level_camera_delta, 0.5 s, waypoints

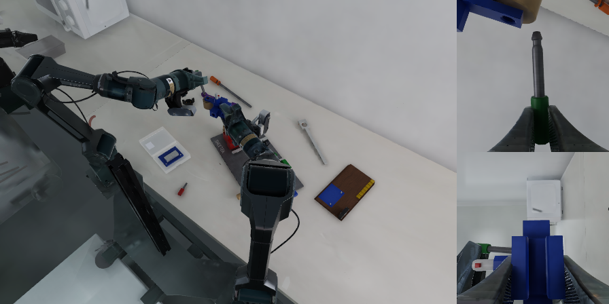R -12 683 646, -51 1 86, 1 100 -1, 34. L -97 603 714, 51 40 76, -85 35 38, 12. Camera 907, 0 81 58, 100 0 0

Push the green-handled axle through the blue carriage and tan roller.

R500500500500500500466 L521466469533529517488
